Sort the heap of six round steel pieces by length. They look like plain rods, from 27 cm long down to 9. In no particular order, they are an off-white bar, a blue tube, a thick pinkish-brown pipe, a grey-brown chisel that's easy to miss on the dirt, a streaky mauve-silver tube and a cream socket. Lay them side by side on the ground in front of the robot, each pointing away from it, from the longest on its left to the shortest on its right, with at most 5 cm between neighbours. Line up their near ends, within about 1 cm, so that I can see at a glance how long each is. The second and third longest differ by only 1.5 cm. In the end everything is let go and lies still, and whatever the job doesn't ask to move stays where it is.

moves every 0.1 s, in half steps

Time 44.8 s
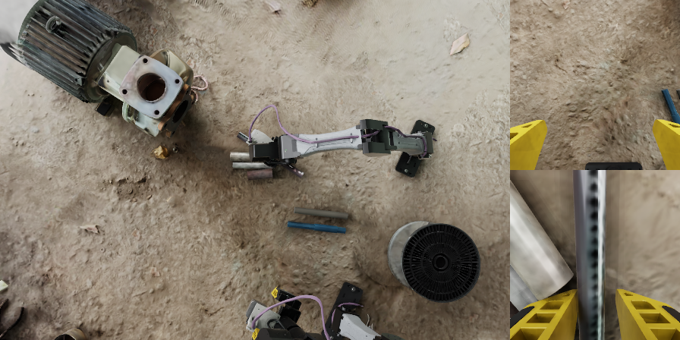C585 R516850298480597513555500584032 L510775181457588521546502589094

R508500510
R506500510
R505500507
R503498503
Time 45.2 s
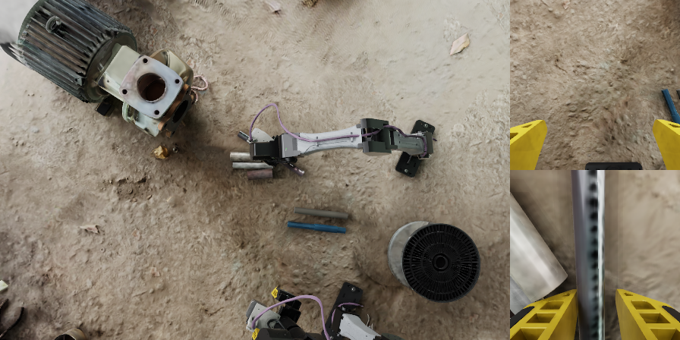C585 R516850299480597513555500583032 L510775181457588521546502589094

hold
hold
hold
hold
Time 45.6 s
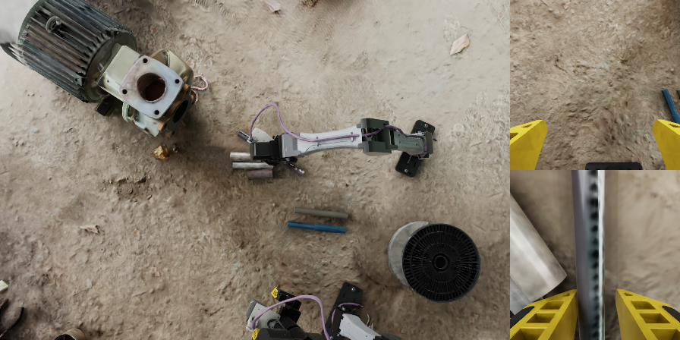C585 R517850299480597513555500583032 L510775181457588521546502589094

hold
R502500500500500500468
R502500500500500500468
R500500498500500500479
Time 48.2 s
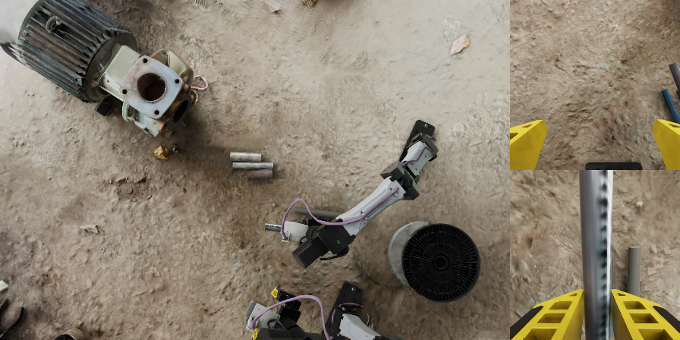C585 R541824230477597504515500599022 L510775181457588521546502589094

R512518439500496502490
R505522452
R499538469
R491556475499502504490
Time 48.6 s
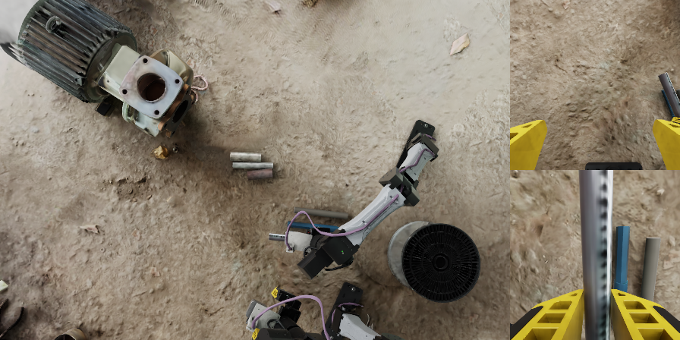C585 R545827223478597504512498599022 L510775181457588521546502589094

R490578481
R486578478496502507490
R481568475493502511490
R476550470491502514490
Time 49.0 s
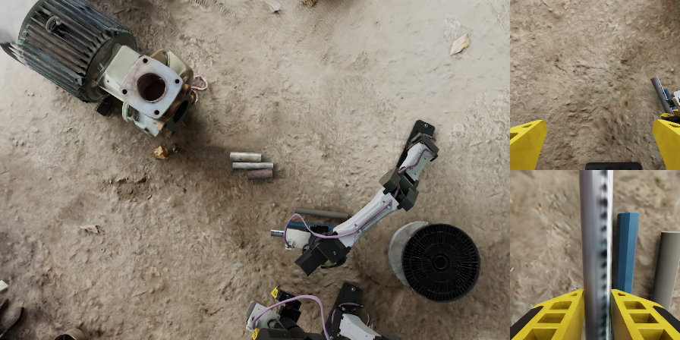C585 R547842225482598508512494599022 L510775181457588521546502589094

R473536467488502516490
R476530470489502514490
R480524473491500512490
R483520476491500510490
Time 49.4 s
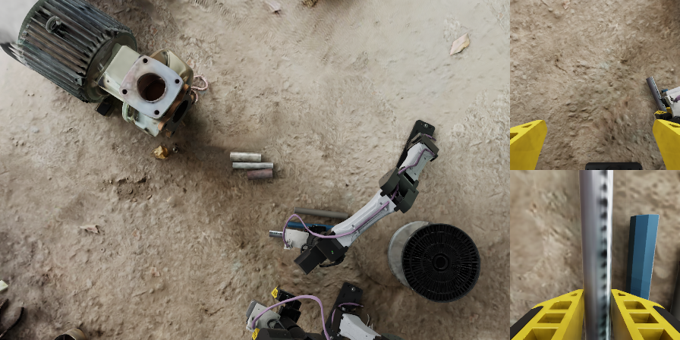C585 R546847224480598507512496599022 L510775181457588521546502589094

R483512476494502509490
R485510478494502509490
R486506478494500509490
R486506478494500507490
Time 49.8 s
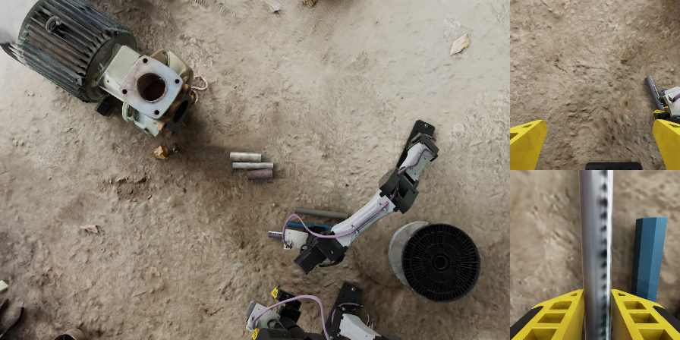C585 R545848223479598506512497599022 L510775181457588521546502589094

R488506481496502507490
R488502481496500507490
R488502481496500507490
R488502481496500507490
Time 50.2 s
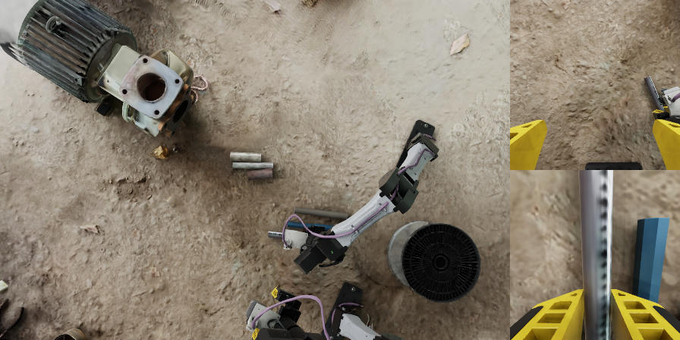C585 R545849223478597505512497599022 L510775181457588521546502589094

R490502481497502505490
R493504486
R494502490
R495500497
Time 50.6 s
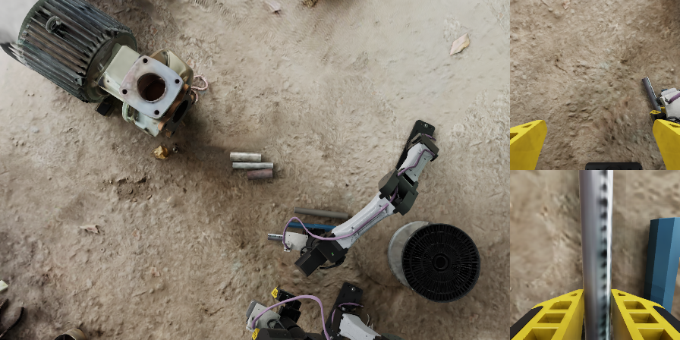C585 R545849221477597505512498599022 L510775181457588521546502589094

R494496499
R496496499
R496496499
R500500502
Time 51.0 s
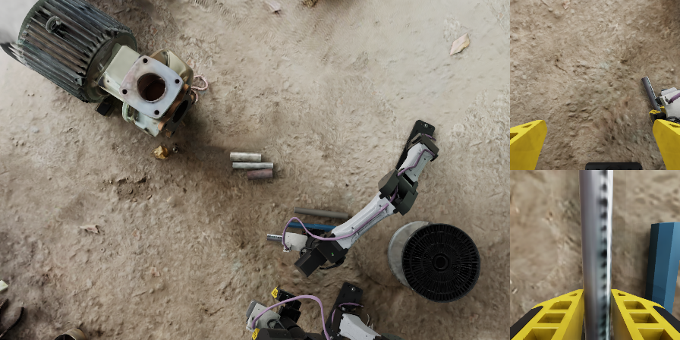C585 R544849220476597504513499599022 L510775181457588521546502589094

hold
R501502504
R501502504
R501502504
R502502502
R503502503
R503502503
R502502502
R503506503
R502512502
R504512501
R504512501
R502510500500498500514
R502510502500500500511
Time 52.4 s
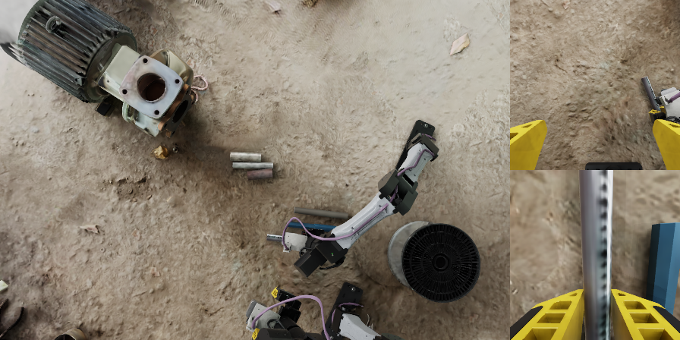C585 R544849220476597504513499599022 L510775181457588521546502589094

R502510502500500500510
R507510504
R509508506
R507504504
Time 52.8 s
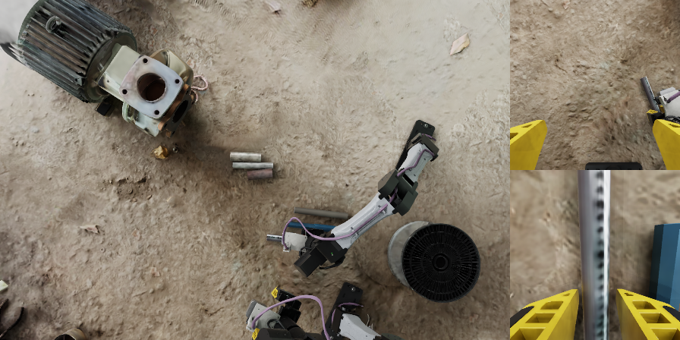C585 R544850220475597504513499599033 L510775181457588521546502589094

R504490501
R502476498
R500454498
R500434498
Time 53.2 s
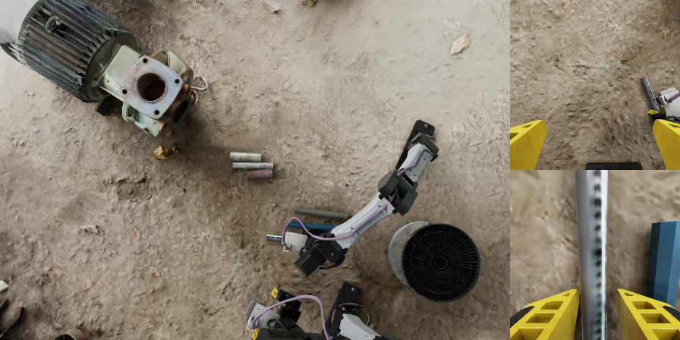C585 R544850221476597505513498599033 L510775181457588521546502589094

R492412506498498502500
R490404518497498503500
R474408551499498506506
R455408582500496510506
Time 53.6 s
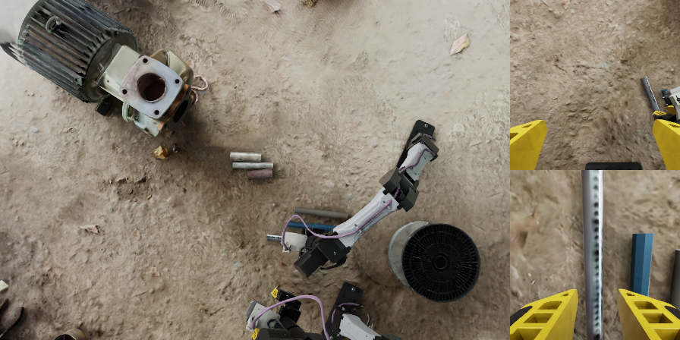C585 R541839223474596503513500599036 L510775181457588521546502589094

R428430619501494513500
R414458640503492515500
R405488653505490515500
R396500650506486518500
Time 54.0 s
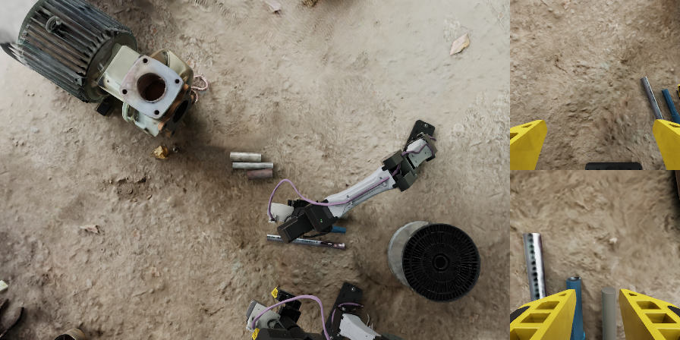C585 R528834247470595506515499599038 L510775181457588521546502589094

R390494641503482521500
R387482636500480525500
R391480625499480524500
R398484614499480522500
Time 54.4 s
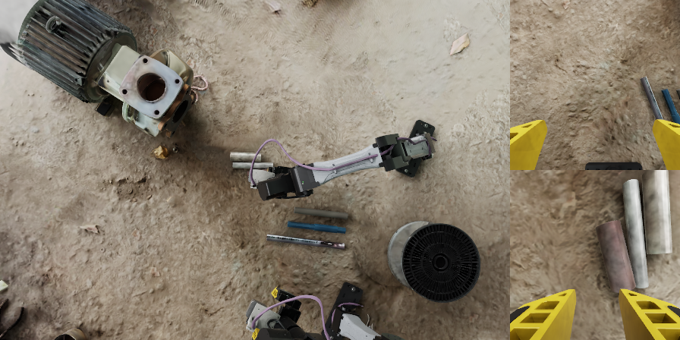C585 R512834274461592508513497599038 L510775181457588521546502589094

R406492595497480520500
R408502579498480518500
R424514563497482514500
R435518551498482510500
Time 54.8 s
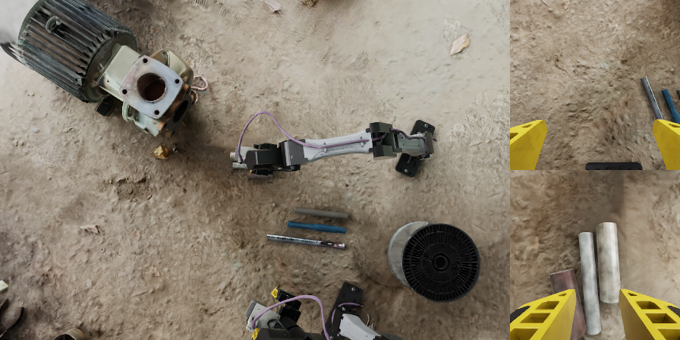C585 R501833290454588507510497599038 L510775181457588521546502589094

R449516533496484507500
R456510521496486509500
R468506507496488507500
R476506499495490505500
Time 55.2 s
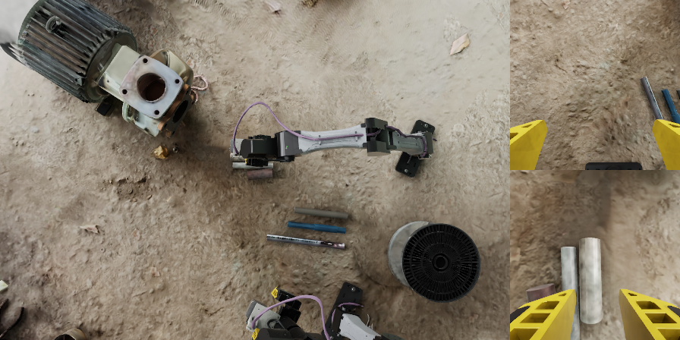C585 R497834296452587507507496600038 L510775181457588521546502589094

R477506493495492505500
R481508492495494503500
R483510492495494503500
R485508494495494503500
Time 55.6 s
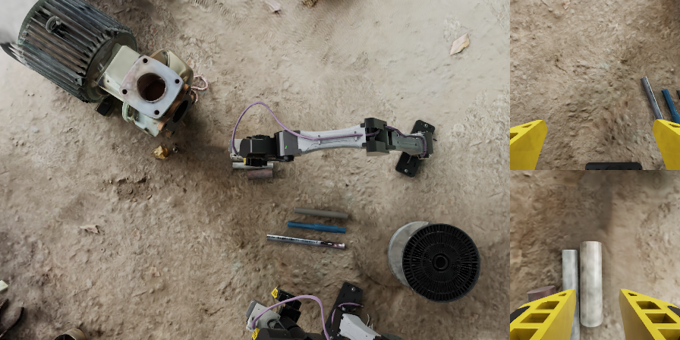C585 R496834295451587506506497600038 L510775181457588521546502589094

R485508493495494503500
R487508495495496503500
R490504498
R494500499
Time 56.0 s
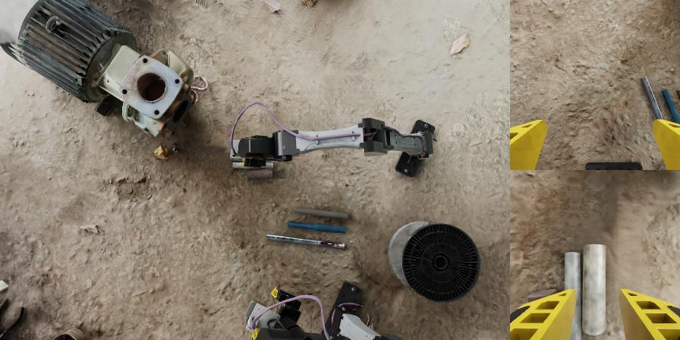C585 R494835295450587503504499600038 L510775181457588521546502589094

R496496499
R498496500
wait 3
R501512496
R500524492500502498500
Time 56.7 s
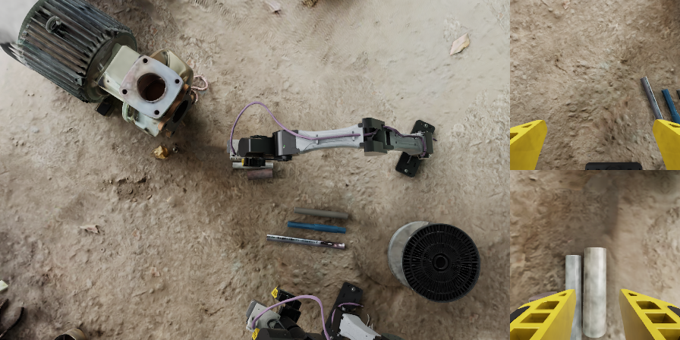C585 R493835295449586502503499600038 L510775181457588521546502589094

R502542492
R506564493
R509570496499502494500
R509566498499502494500
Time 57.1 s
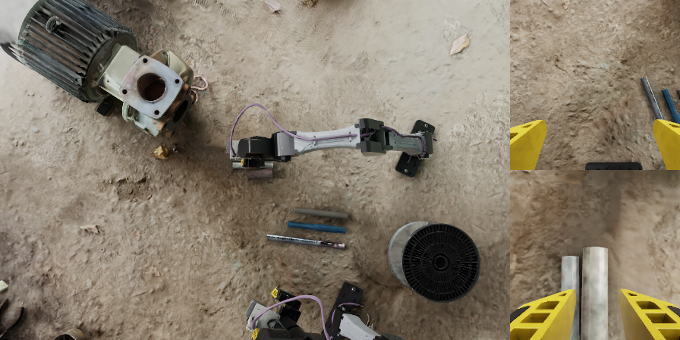C585 R493841295449586502503499600038 L510775181457588521546502589094

R507546497
R505530497
R505526503
R510528510
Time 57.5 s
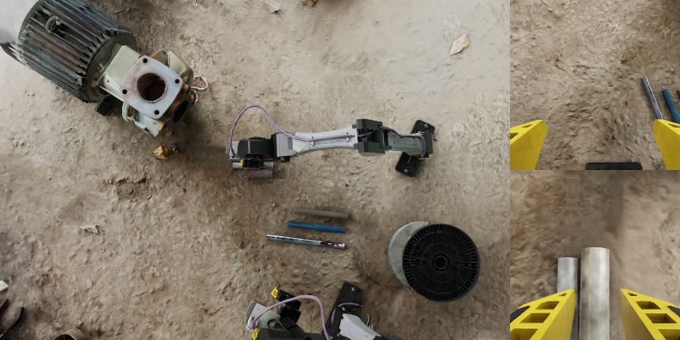C585 R492843295448586502503499600038 L510775181457588521546502589094

R512536517
R514538522499502494500
R512534521
R511534517
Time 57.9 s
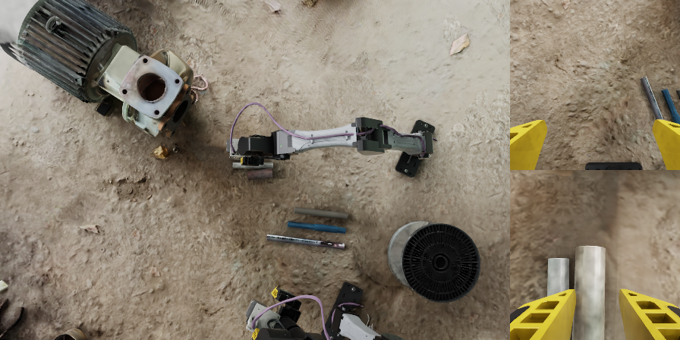C585 R492845297448585502504500600038 L510775181457588521546502589094

R514534509501500494500
R517532508502500492500
R519532506502500492500
R519530506502502490500
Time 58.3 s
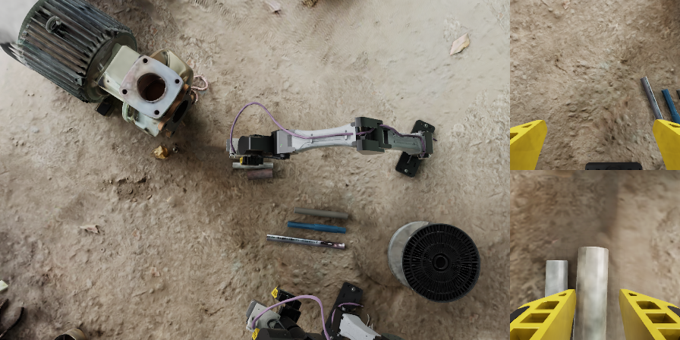C585 R492845297447585501503501600038 L510775181457588521546502589094

R519530508502502490500
R519526508502502490500
R519526508502502490500
R515522507502502492500
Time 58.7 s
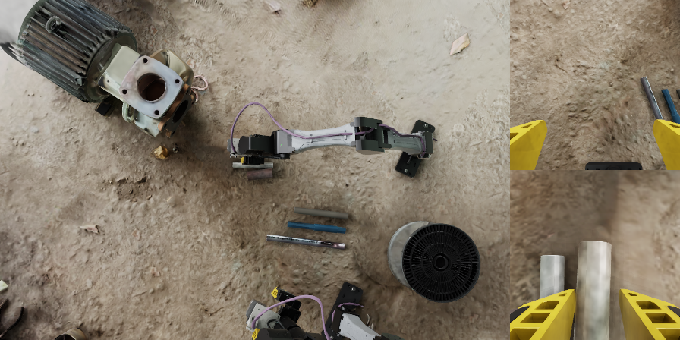C585 R493848297449586501504501600038 L510775181457588521546502589094

R511514505503502495500
R505504503
R504502499
R503502497
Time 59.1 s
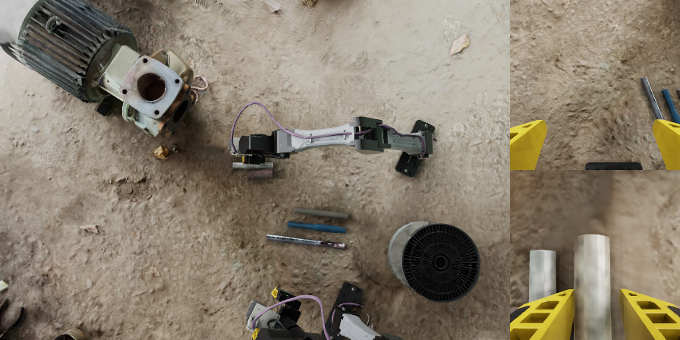C585 R494849298450587503505499600038 L510775181457588521546502589094

R501500496
R501500496
hold
R500500498498500500461
R500500498498500500461
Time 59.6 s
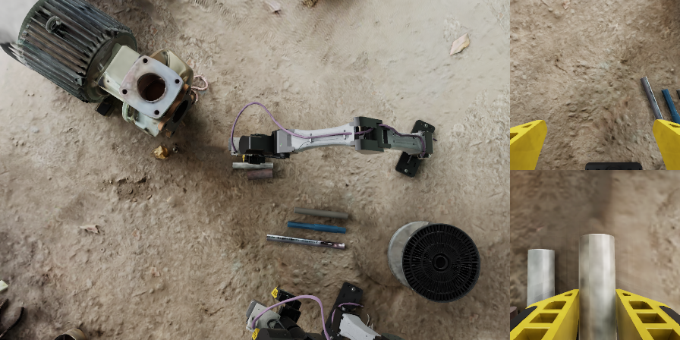C585 R494849299450587503505499600029 L510775181457588521546502589094

R500500498498500500471
R501500496498498500471
R500500498498500500471
R498486498
R499474496
R498446498500500502490
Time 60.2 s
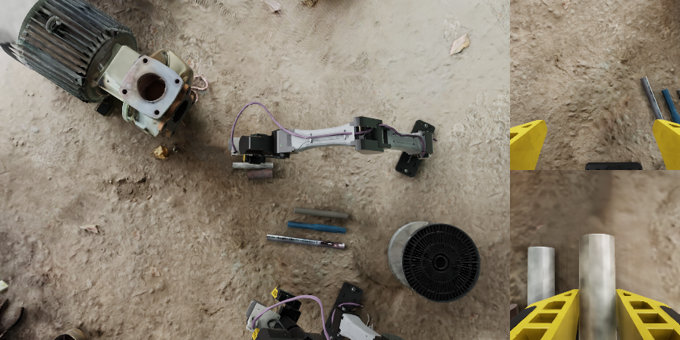C585 R495849299451587503505499600030 L510775181457588521546502589094

R495420497
R495376497499500512490
R491334494497500520490
R525306481498502526490
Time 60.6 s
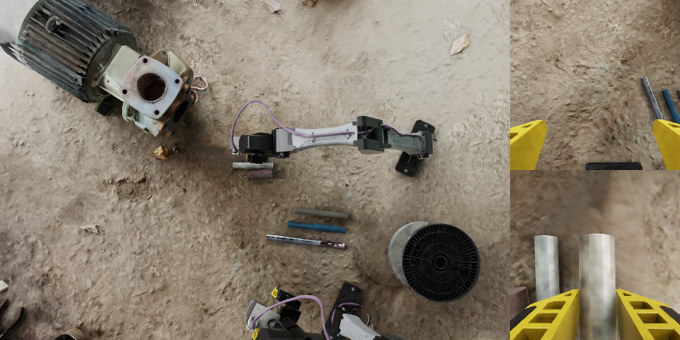C585 R498844299457590503505498600030 L510775181457588521546502589094

R557276466497502532490
R603294446496504534490
R629334431496504534490
R647400423496508528490
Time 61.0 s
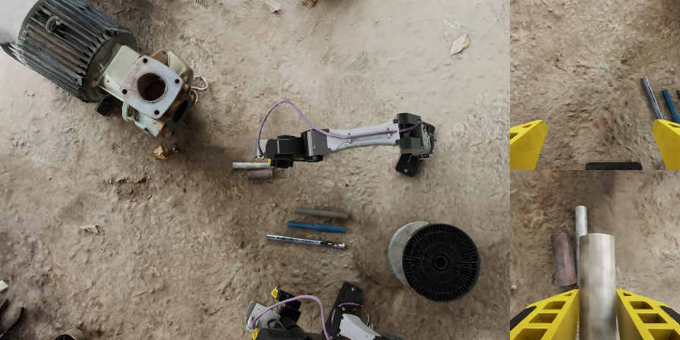C585 R520823291454589503504499600030 L510775181457588521546502589094

R645446424495510523490
R635464430495514523490
R628464435494516525490
R612458440494516527490
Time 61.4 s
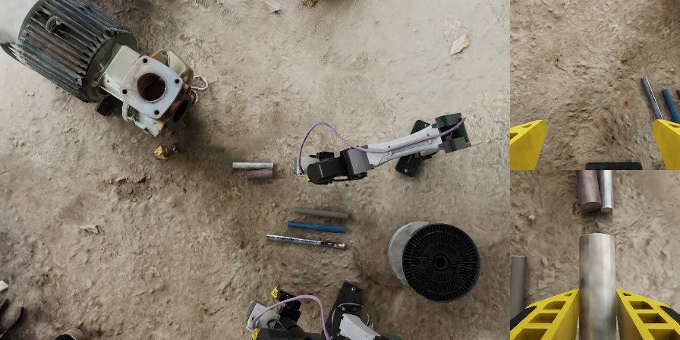C585 R550826279457590504504498600030 L510775181457588521546502589094

R601456445494516525490
R580462455495518523490
R570470465496518519490
R552488479496518516490
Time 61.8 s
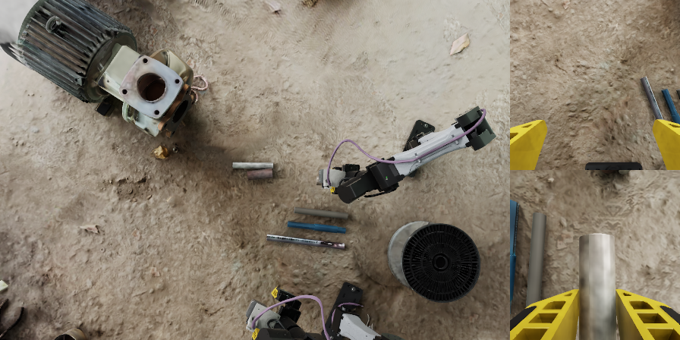C585 R567826270455589504506498600030 L510775181457588521546502589094

R538502488497516514490
R517516496497516514490
R500524498496512518490
R483526494493510521490
